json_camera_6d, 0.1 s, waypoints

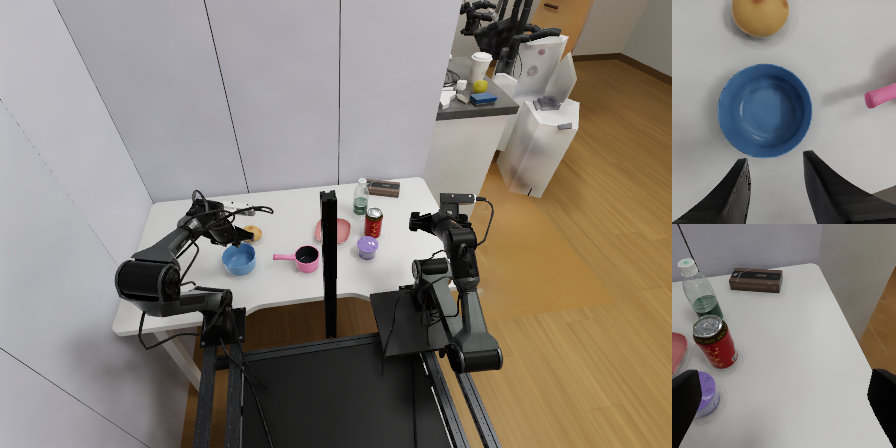R 280 -19 997, 0 -26 97, 100 5 2, 106. L -320 58 1063, -1 40 92, 100 9 -3, 37. Camera 963, 0 -71 -70
{"right": {"position": [0.280, -0.019, 0.997], "rotation": [0.056, -0.964, -0.259, 0.998, 0.053, 0.018], "gripper": 0.106}, "left": {"position": [-0.320, 0.058, 1.063], "rotation": [0.098, -0.911, 0.400, 0.995, 0.094, -0.031], "gripper": 0.037}}

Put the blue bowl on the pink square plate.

{"right": {"position": [0.280, -0.019, 0.997], "rotation": [0.056, -0.964, -0.258, 0.998, 0.053, 0.017], "gripper": 0.106}, "left": {"position": [-0.290, 0.072, 1.105], "rotation": [0.196, -0.839, 0.508, 0.980, 0.146, -0.136], "gripper": 0.036}}
